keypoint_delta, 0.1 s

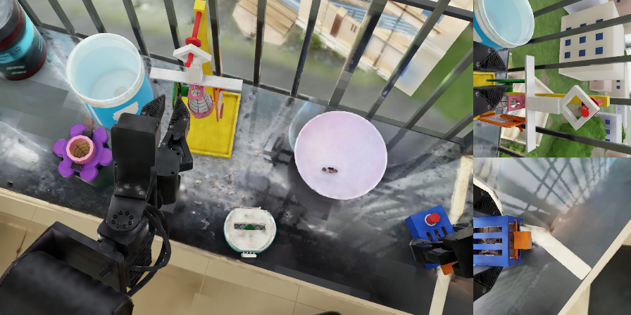R 321 857 120, -9 97 23, -94 -1 -33, 56. L -97 713 291, 11 49 87, 99 4 -15, 18. Camera 891, 0 96 29, 100 0 0

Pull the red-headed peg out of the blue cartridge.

R474482493455500489534500513 L497493482505499500505500501
